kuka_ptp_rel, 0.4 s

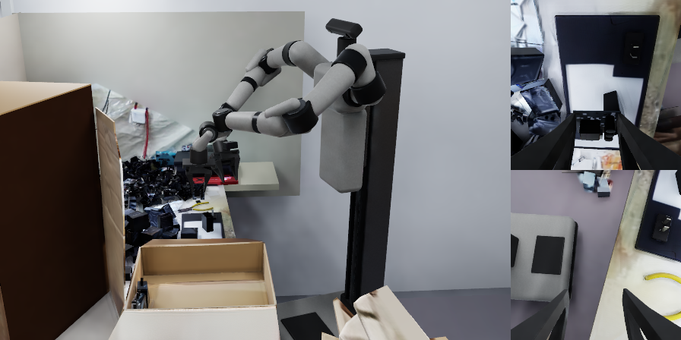R joints -39 76 -63 -116 18 2 -48, 337 -147 95, -5 62 -78, 100 7 -1, 45. L joints -58 15 -68 -88 -22 49 -76, 480 -19 125, 4 0 -100, -97 24 -4, 34. Camera 910 1701 831, -32 -88 -34, -94 34 0

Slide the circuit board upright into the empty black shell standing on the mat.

R: PTP_REL {A1 3.17, A2 -9.09, A3 5.05, A4 8.63, A5 2.10, A6 -3.64, A7 -3.72}
R: GRIP(45.6)
L: PTP_REL {A1 13.91, A2 11.26, A3 13.37, A4 -16.46, A5 10.11, A6 9.78, A7 14.14}
L: GRIP(23.8)
